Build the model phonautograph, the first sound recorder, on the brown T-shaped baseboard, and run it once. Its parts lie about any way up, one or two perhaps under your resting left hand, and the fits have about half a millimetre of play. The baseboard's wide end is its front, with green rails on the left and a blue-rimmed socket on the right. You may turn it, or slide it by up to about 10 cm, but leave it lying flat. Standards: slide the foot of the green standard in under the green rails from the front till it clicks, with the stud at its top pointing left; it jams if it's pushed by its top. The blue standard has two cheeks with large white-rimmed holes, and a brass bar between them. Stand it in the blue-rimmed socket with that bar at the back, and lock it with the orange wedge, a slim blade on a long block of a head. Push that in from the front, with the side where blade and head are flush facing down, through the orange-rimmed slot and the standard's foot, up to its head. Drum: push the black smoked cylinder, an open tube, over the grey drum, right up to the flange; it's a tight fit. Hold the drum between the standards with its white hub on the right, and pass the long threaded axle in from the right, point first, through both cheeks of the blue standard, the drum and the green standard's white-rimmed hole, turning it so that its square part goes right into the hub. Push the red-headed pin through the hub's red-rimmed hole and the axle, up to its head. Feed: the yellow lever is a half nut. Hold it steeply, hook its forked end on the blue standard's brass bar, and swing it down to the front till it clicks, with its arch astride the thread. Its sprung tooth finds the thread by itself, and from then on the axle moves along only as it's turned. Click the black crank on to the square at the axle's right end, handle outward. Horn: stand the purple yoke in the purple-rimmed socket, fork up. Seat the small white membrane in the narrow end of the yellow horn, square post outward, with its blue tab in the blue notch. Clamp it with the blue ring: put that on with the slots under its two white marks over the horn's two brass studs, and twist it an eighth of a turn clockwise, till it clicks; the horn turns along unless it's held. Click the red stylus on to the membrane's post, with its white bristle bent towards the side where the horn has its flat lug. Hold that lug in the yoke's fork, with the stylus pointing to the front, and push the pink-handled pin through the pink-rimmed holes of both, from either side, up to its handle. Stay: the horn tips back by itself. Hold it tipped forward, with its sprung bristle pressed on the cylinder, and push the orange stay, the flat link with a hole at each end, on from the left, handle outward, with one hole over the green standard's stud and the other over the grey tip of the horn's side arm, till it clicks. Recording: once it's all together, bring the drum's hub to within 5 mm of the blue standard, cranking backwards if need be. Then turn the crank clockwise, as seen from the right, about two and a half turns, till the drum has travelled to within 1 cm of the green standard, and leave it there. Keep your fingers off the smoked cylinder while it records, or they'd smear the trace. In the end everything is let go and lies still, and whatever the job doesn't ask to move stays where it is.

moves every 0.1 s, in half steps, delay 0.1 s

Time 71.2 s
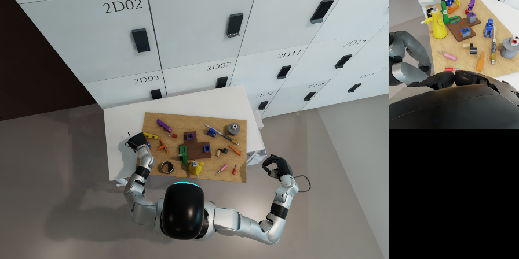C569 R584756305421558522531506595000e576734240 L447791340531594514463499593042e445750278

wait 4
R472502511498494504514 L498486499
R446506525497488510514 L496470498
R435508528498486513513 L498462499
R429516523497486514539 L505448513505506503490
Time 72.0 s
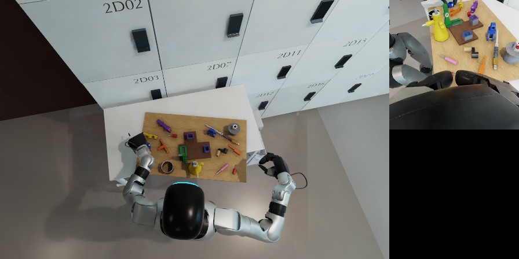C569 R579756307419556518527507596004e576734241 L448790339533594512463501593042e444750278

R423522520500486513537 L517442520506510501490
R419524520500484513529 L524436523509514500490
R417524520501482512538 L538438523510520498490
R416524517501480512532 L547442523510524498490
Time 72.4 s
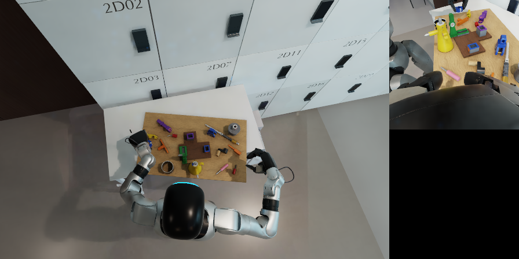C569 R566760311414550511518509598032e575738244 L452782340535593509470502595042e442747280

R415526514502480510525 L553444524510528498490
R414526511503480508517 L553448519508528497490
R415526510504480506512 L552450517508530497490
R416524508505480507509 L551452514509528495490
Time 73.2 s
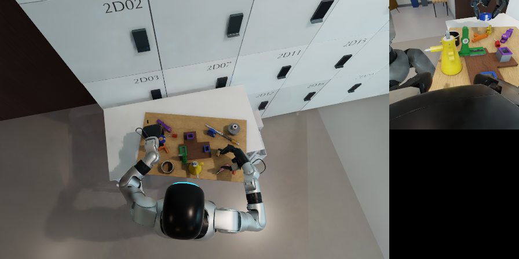C569 R538768315408539494496505600055e568747251 L471770341542591497503502600042e442743285

R415532496508480506505 L551458500508530497490
R422532495506482505505 L547458500510528498490
R428536492506484505505 L552456494509532500490
R434538490507486504505 L559452489507538499490
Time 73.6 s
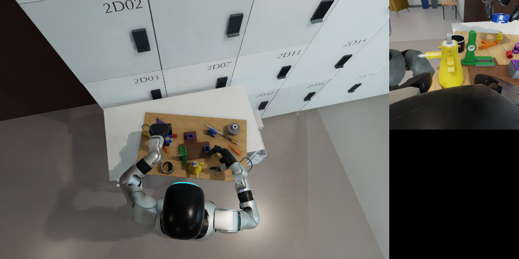C569 R526773315408536487486501599056e563751253 L479766340542590490521501598042e442741287

R442538487505488503505 L562452483509544500490
R451536487503490504505 L562454479509544500490
R465522490501494503505 L559458475509544500490
R477510493501494503505 L555458474509544500490
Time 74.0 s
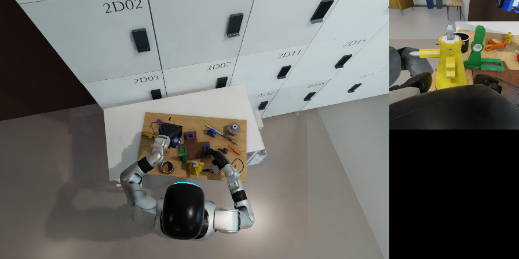C569 R518779313408535484482499598056e559754253 L489760335538590480545501589042e443739290

R485502495502496501505 L553460470509544500490
R485500495502496501505 L549462468511544501490
R486498497502496501505 L545464467510544503490
R484496497502496501505 L543468463510546503490
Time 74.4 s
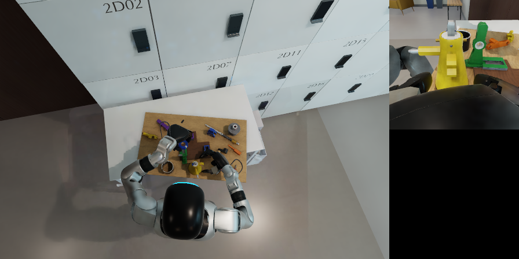C569 R518781313408535484482499598056e559754253 L498756328530591472567501574042e445737292

R488496497502496501505 L540472464511544501490
R494496499502498501505 L537474460511544501490
R496498500502498501505 L535478461511544501490
R497498501502500501505 L531482459511546501490
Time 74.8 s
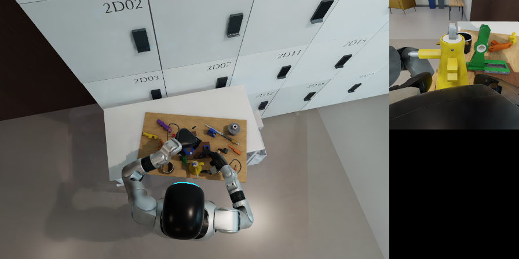C569 R516780312408535482480498598056e558755253 L504754321519593467584502554042e446735294

R499500502500500500505 L528494460510542498490
R500500500500500500505 L524502465510538498490
R500500500500500500505 L519502474509530495490
R500502500500500500505 L513506482507520495490
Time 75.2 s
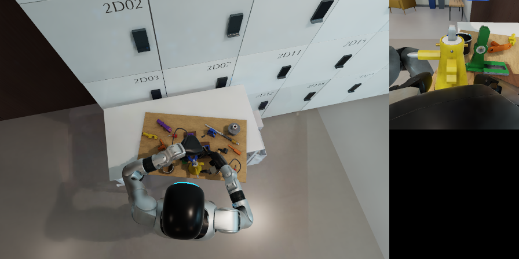C569 R516780312408535482480497598056e558755253 L507756313508594467595503532042e446735294

R500502500498500499505 L512506490505512494490
R501502498498500499505 L509504495505508494490
R500500500500500500505 L508500502507506495490
R500498500500500500505 L506502505507504495490
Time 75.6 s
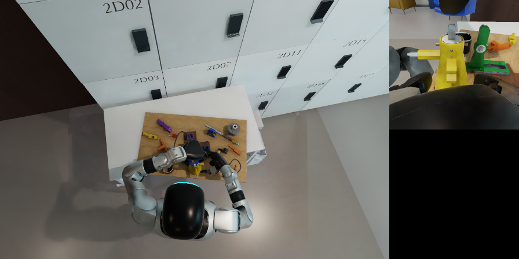C569 R516780312408535482480498598056e558755253 L508759309506594466597503524042e446737293

R500500500500500500505 L505504507507502495490
R500500500500500500505 L504504506504502495490
R500500500500500500505 L505500509504500495490
R500500500500500500505 L505496509504500495490
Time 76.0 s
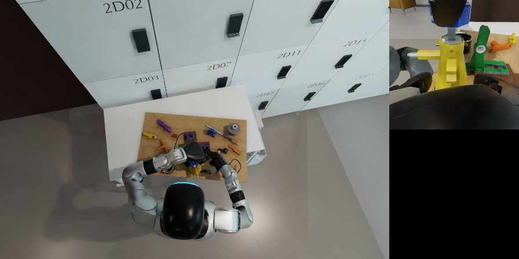C569 R516780312408535482480498598056e558755253 L508761308505594466598503521042e446737292

R501500498500500500505 L504492511507498495490
R500500500500500500505 L505488512507498495490
R500500500500500500505 L505488512507498495490
R500500500500500500505 L505486512505498494490
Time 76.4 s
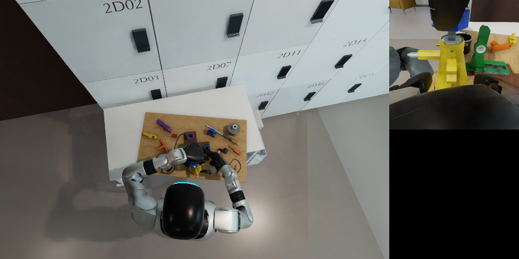C569 R516780312408535482480498598056e558755253 L508762308504594466598503521042e446738292

R500500500500500500505 L505486512505498494490
R500500500500500500505 L504488511504498495490
R500500500500500500505 L503490508
R500500500500500500505 L502494505
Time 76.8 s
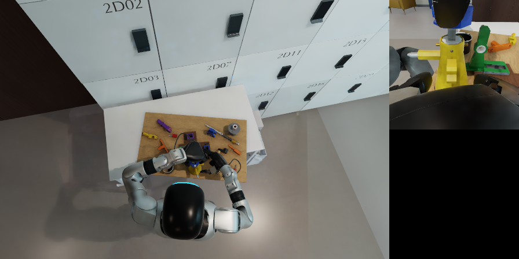C569 R516780312408535482480498598056e558755253 L509761309506594467598501521042e446738292

R500500500500500500505 L501498503
R500500500500500500505
R500500500500500500505
R500500500500500500505
R490504497500500500505
R480508495500500500505
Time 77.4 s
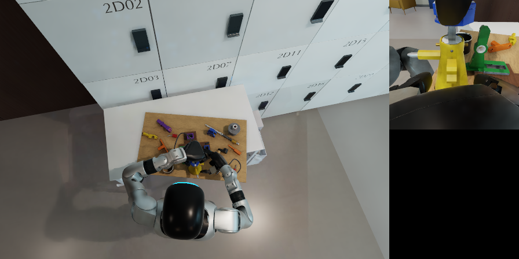C569 R516780312408535482480498598056e558755253 L509761309507594468598500522042e446737292

R476512495498500499505
R482508496498500499505
R487508496498502499505
R486506497500502500505
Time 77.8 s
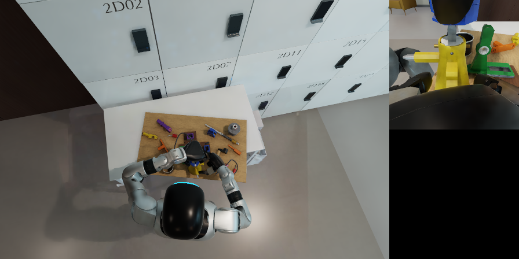C569 R513782312408535482480498598056e556756253 L509761310507595468598500522042e446737292

R482506496499500502505
R482508496500500500505
R484510497500500500505
R488508497498500499505
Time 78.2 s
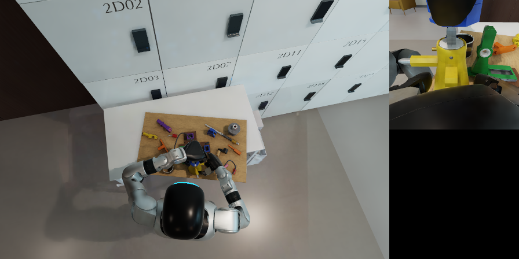C569 R510782311408535482480498598056e555756253 L509761310507595468598500522042e446737292

R493506496498500499505
R496504498500500500505
R496500498500500500505
R496500498500500500505
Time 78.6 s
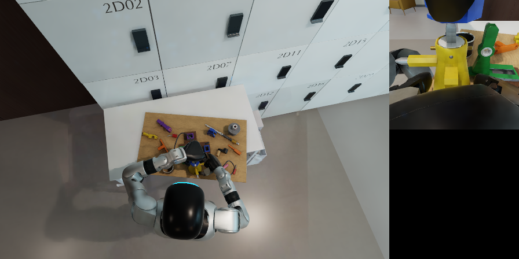C569 R509783311408535482480499598056e555756253 L509761310507595468598500522042e446737292

R496502498500500500505
R498502499500500500505
R498500499500500500505
R500500500500500500505
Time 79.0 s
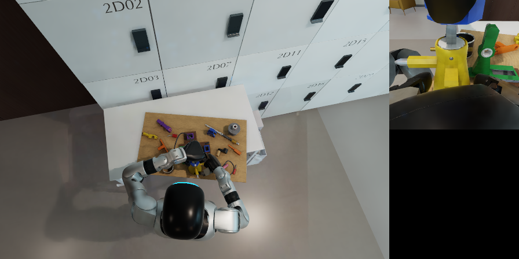C569 R509783311408535482480498598056e555757253 L509761310507595468598500522042e446737292

R500500500500500500505
R500500500500500500460
R500500500500500500460
R500500500500500500460
R500500500500500500460
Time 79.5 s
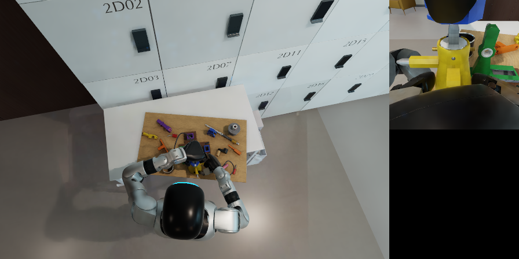C569 R509783311408535482480498598047e555757253 L509761310507595468598500522042e446737292

R500500500500500500460
R500500500500500500460
hold
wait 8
R500500500500500500516
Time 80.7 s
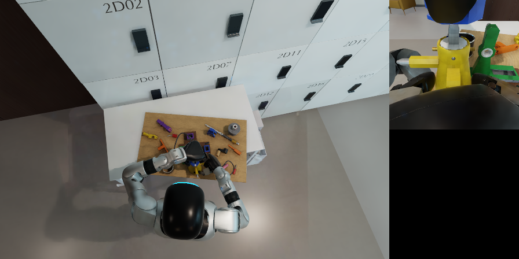C569 R509783311408535482480498598047e555757253 L509761310507595468598500522042e446737292

R500500500500500500516
R500500500500500500513
R500500500500500500510
R500500500500500500508
